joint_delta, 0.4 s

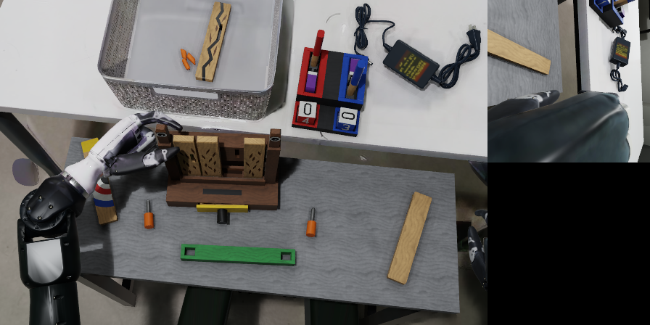R joints 9 -26 -2 -20 -61 4 -2, 398 -300 42, 74 38 -55, 62 -7 78, 23, tips -29 87 167, -31 134 176, -32 98 117, -51 101 113, -69 103 108. L joints -22 14 17 15 -6 6 -49, 471 177 116, 4 -100 1, 100 4 1, 28, tips -12 97 168, -14 144 179, 0 104 118, 20 108 119, 38 109 119. Camera 150 50 875, 36 3 -93, 8 -100 0

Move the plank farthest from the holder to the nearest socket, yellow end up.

R500500500500500500500506t500500500i500500500 L501498499502500498501497t500501500
